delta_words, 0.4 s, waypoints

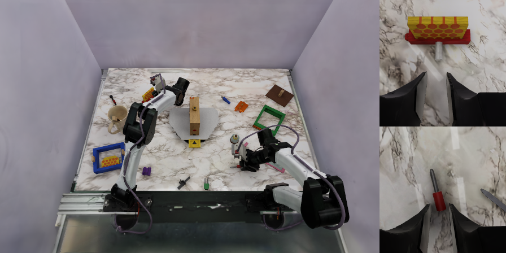R 249 933 324, -61 79 6, 11 0 99, 26. L -161 903 675, -68 50 54, 62 0 79, 27. Camera 951, 1 87 50, 100 -1 0

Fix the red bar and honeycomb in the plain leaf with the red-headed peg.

R left 2 up 4 ccw 7 tipright 1 open 1 L tipaway 0 open 1
